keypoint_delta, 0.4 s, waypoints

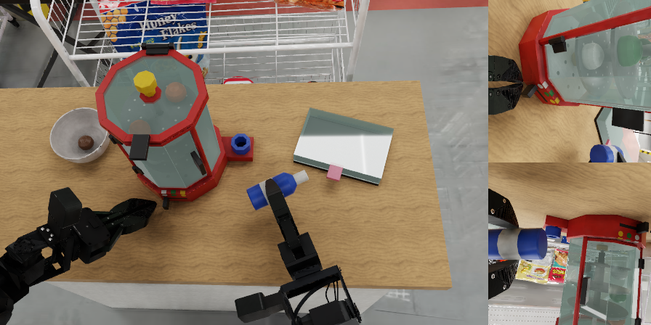R -13 765 308, -31 15 94, -18 -98 10, 43. L -258 825 304, 62 54 56, 67 0 -74, 0. Camera 851, -8 90 43, 100 9 0

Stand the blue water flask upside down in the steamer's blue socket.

R484485528460478490503509499 L500500500500500500500500500
